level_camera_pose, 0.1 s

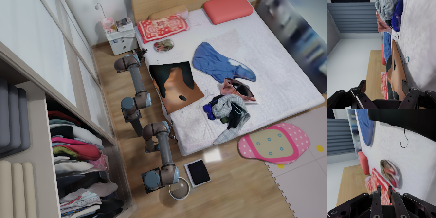R -214 1780 1499, 65 37 67, -42 90 -9, 21. L 93 1832 602, 39 0 92, -1 100 1, 83. Camera 1977, 0 93 38, 100 0 0
R446945625565537567458590491021 L523958401539500592499600501083

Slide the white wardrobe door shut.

R410935640531549582439576478014 L525954396539500592499600501083
